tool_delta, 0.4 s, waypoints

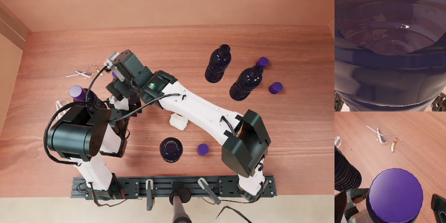R -175 583 316, -59 65 48, 63 0 78, 91. L -181 720 312, 8 28 96, 100 0 -8, 91. Camera 787, -2 95 31, 100 2 0

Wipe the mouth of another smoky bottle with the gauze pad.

R495501428500502500501 L512500491500503499501
